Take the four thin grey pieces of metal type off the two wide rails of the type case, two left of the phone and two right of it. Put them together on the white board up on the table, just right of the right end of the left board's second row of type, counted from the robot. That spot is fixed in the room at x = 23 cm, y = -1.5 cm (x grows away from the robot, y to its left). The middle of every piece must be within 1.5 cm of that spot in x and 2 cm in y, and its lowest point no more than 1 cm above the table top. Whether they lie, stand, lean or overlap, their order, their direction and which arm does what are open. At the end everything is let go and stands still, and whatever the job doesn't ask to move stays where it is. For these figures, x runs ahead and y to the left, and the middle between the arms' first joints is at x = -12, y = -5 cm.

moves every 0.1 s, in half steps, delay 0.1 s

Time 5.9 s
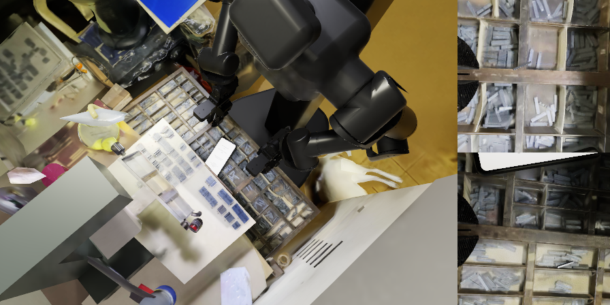C578 R487852359479595479428500569012e510736437 L534852313482597482430500571013e612739319

L502502501
L502504501
L502506501
L500506502
L500500500
hold
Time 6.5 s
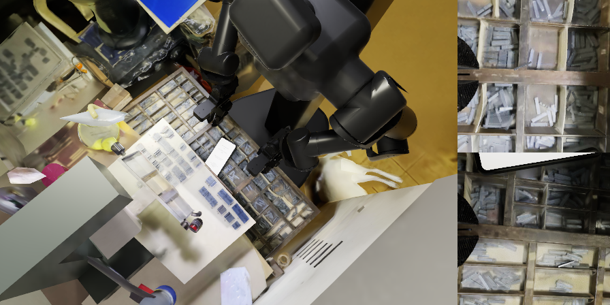C578 R487851360479595479428500569012e510736437 L534852314482597482430500571013e612739319

L500498500
hold
hold
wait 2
R500500500500500500488 L502500500500500500487
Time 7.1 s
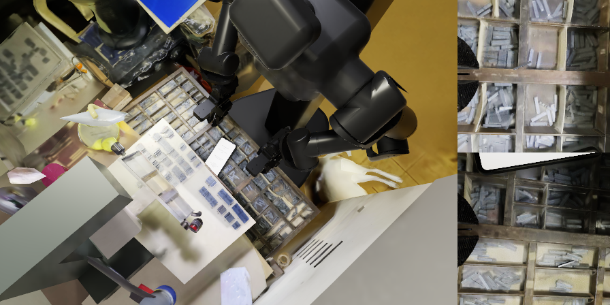C578 R487851360479595479428500569012e510736437 L534852313482597482430500571013e612739319

R500498500500500500488 L500500500500500500487
R500498500500500500493 L500500500500500500493
hold
hold
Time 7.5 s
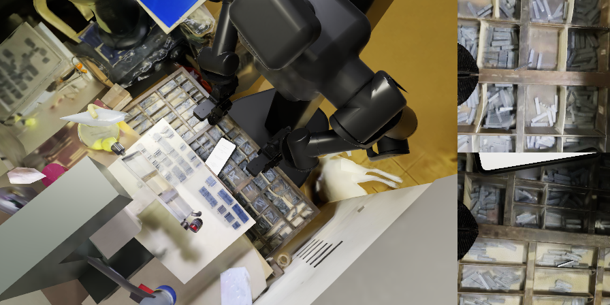C578 R486851360479595479428500569000e511736438 L534852313482597482430500571001e612739319

hold
R500490500 L498488500
R500480500 L498478500
R500456498 L496456499499500504499e522488488
R500436498498500500500e497478530 L493438498497500505499e530482488
R496412493491500506500e500468543 L483418496492502508499
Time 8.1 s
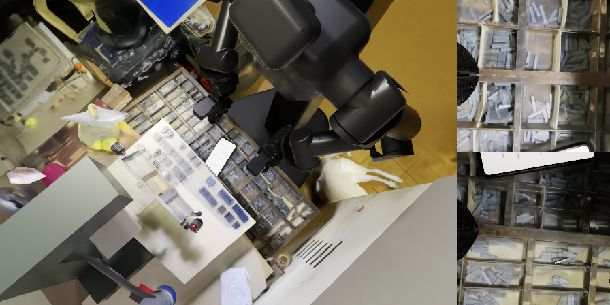C578 R487843360479595479428500570000e511733441 L533843313480596481430500571001e615737318

R494398493490498511500 L474404496490502511499
R496392491490500509500 L472402496491502513499
R493392487488500509500 L468402495491502513499
R483396480488500509500 L465404492490502511499
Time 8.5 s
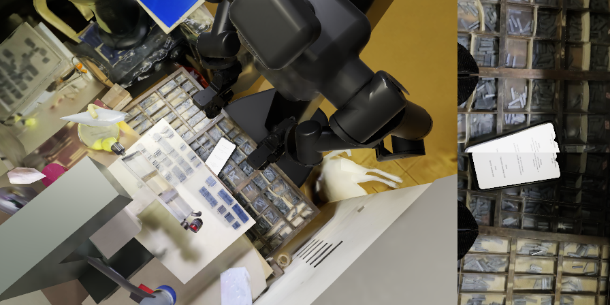C578 R485822358472592472428500569000e511727449 L528824311473593474430500572001e620733318

R477400475490500509500 L459406492491502513499
R464402463488500511500 L456406490491502513499e502498516
R459406459488498511500 L456408490491502513499e497502519
R457422461490498509500 L471444493496498507499
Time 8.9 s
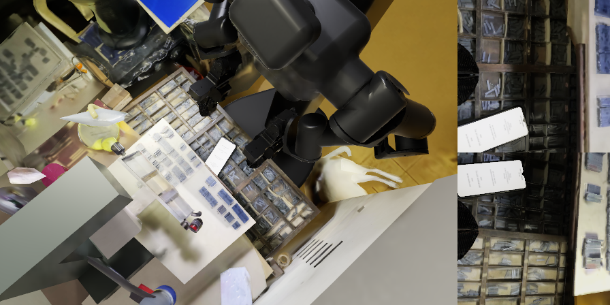C578 R480804353467588466428500569000e511723452 L521807309466589468432500573001e622732319

R456434463490500509500e501516485 L491482498
R461446468492502508500e502518483
R476464477495502503500
R478472479495500503500
